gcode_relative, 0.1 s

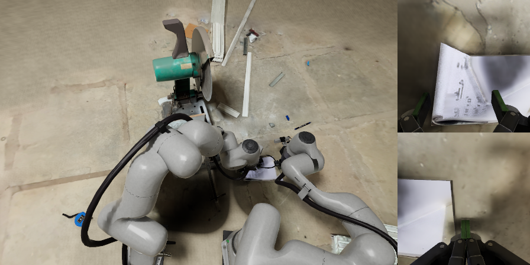R 418 -443 16, 0 0 -100, 32 -95 0, 0. L 384 -268 10, 7 -19 -98, 32 -92 21, 91. Camera -87 -2 1233, 48 2 -87, 8 -100 2

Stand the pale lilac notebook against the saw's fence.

T1 G91 G1 X0.0 Y0.0 Z0.0 A0.0 B0.0 C0.0 S0.4
